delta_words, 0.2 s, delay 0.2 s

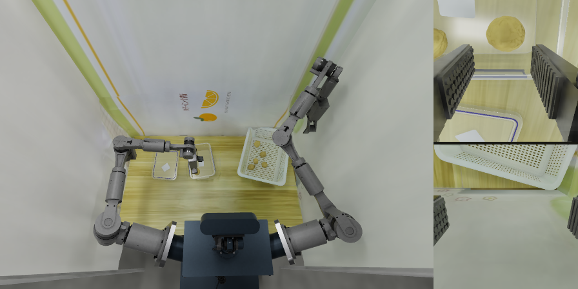R 418 915 580, -1 100 -2, -2 1 100, 81. L -110 1234 492, 0 100 1, 15 1 -99, 44. Camera 1324, 1 89 46, 100 -1 0

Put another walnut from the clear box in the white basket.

R right 0 tipaway 0 L right 7 down 15 away 1 tipaway 0 open 6
